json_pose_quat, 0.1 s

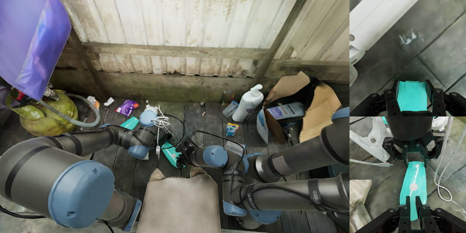R 215 -14 96, 27 43 -86, 79 -61 -5, 14. L 300 73 34, 4 -16 -99, 73 -68 13, 55. Camera -81 -9 983, 52 3 -86, 5 -100 -1
{"right": {"position": [0.215, -0.014, 0.096], "rotation": [0.138, -0.869, -0.419, -0.223], "gripper": 0.014}, "left": {"position": [0.300, 0.073, 0.034], "rotation": [0.080, 0.915, 0.395, -0.015], "gripper": 0.055}}

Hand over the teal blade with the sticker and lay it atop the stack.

{"right": {"position": [0.224, -0.023, 0.097], "rotation": [0.140, -0.860, -0.443, -0.212], "gripper": 0.055}, "left": {"position": [0.314, 0.066, 0.037], "rotation": [0.108, 0.940, 0.324, -0.018], "gripper": 0.044}}
